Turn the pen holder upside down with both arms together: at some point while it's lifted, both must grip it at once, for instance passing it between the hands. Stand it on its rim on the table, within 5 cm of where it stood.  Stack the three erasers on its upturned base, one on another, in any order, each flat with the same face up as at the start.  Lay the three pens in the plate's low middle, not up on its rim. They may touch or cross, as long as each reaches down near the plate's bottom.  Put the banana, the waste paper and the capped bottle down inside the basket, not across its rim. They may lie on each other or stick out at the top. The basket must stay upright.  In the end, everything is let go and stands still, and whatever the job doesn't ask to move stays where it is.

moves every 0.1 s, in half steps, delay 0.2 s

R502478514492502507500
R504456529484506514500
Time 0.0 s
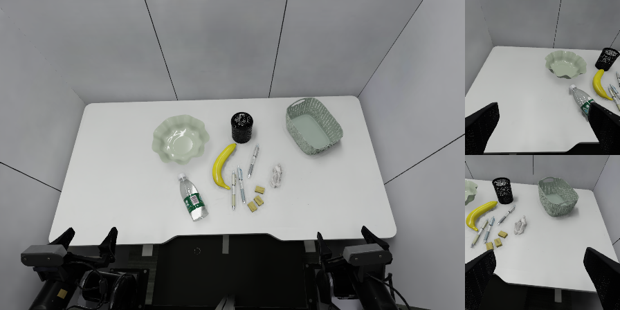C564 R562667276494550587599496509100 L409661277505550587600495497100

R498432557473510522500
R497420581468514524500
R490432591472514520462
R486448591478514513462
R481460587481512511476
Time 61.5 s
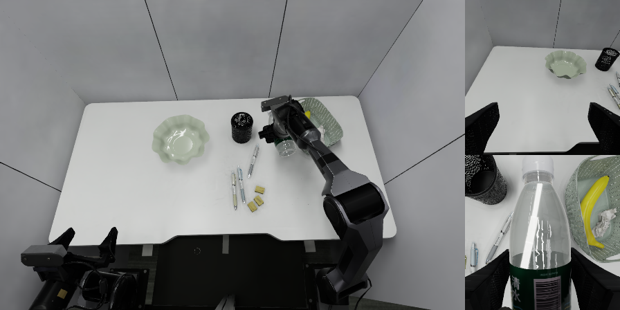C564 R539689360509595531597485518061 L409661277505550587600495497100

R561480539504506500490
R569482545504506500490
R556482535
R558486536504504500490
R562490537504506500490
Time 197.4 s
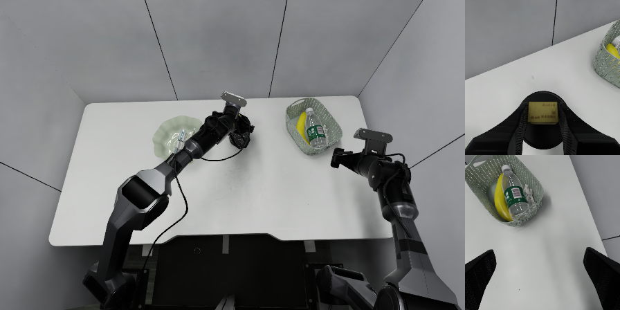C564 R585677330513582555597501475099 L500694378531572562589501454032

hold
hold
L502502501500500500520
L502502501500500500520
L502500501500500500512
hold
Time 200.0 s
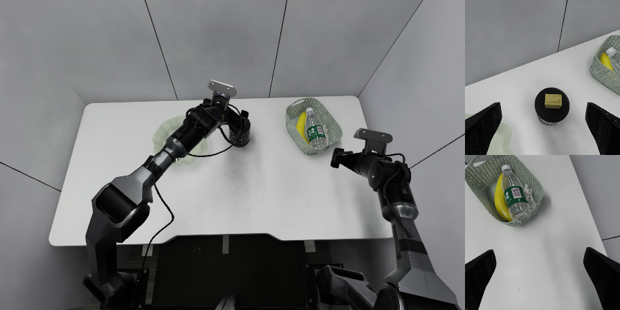C564 R585677330513582555597501475099 L490674371527574562591501459096

L414496453492488503500
L417498452494490504500
L420498454495490502500
L419500455496490500500
L419500455496490500500
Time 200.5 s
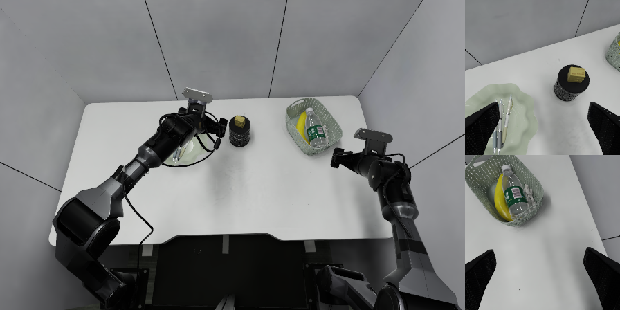C564 R585677330513582555597501475099 L473673362520578559594501466099

L420502454496490500500
L420506454495490502500
L423508453495490502500
L423510453495490502500
L423512453494492499500
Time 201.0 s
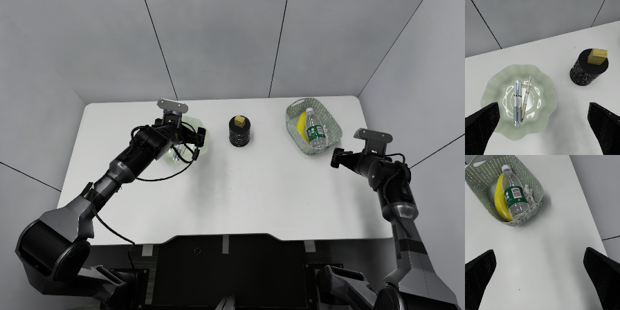C564 R585677330513582555597501475099 L457672353515579559596502473099

L423512453494492499500
L426514452494492499500
L426516452496492500500
L426516452495492502500
L428516455495494502500
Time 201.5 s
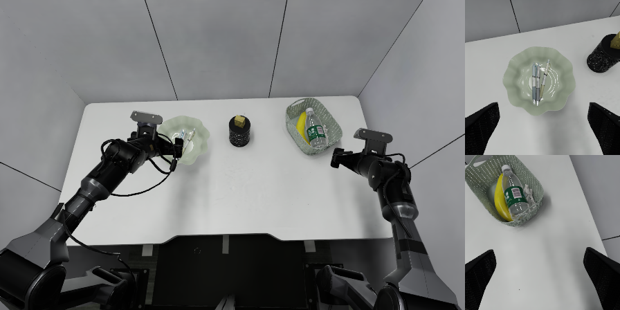C564 R585677330513582555597501475099 L439673342510582557598501480099

L450512466496496500500
L459514471496496500500
L464514473
L466514474
L470512479496498498500
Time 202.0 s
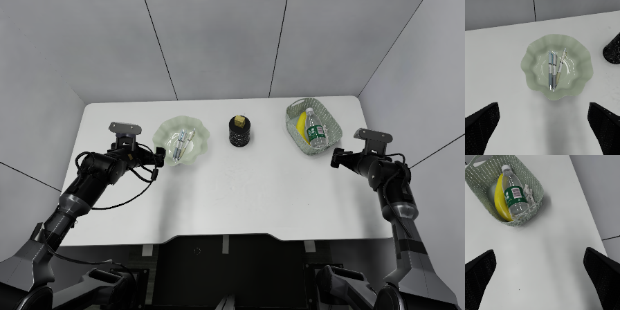C564 R585677330513582555597501475099 L429674337508583556599501484099

L478510482
L483510485
L486510484
L485510486497500501500
L485510486
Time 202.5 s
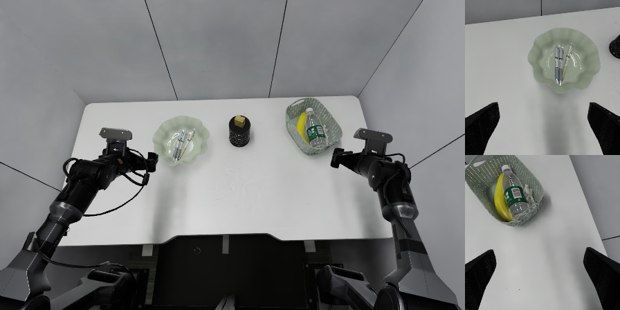C564 R585677330513582555597501475099 L423676333507583555599501486099

L487510487
L490508488
L496506491
L499506493
L501506494
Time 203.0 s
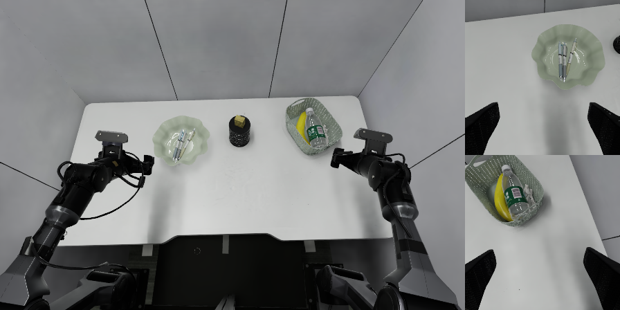C564 R585677330513582555597501475099 L421676332507583555599501486099

L501508494
L500506496
L500506496
L500506496
L501506494
L500506496
L500506496
L500504496
L500504496
L500504496
L500504496
L500504496
L501504498
hold
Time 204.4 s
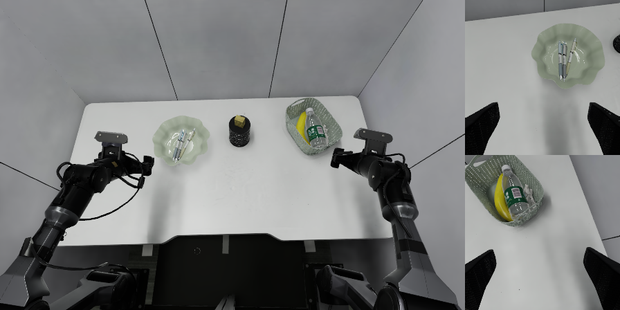C564 R585677330513582555597501475099 L421677331507584554599501486099

hold
hold
hold
hold
hold
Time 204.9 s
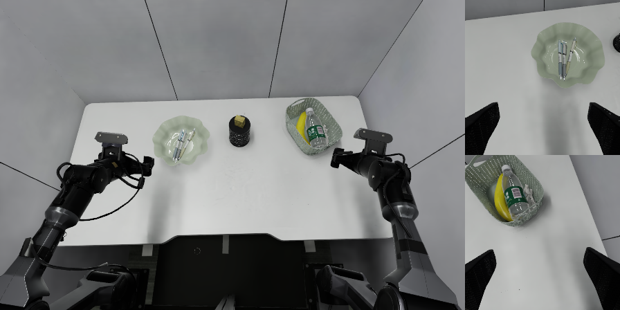C564 R585677330513582555597501475099 L421677331507584554599501486099

hold
hold
hold
hold
hold
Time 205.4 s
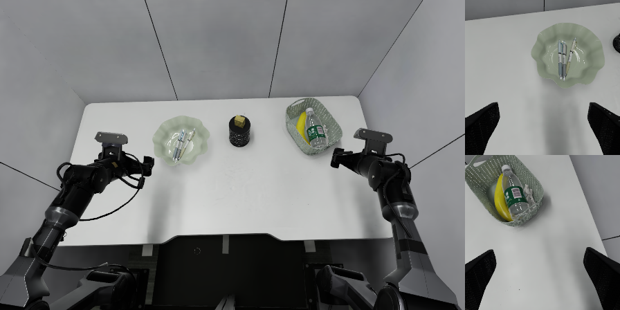C564 R585677330513582555597501475099 L421677331507584554599501486099

hold
hold
hold
hold
hold
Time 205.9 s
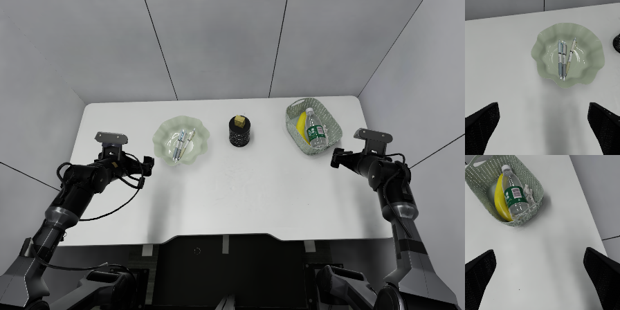C564 R585677330513582555597501475099 L421677331507584554599501486099

done
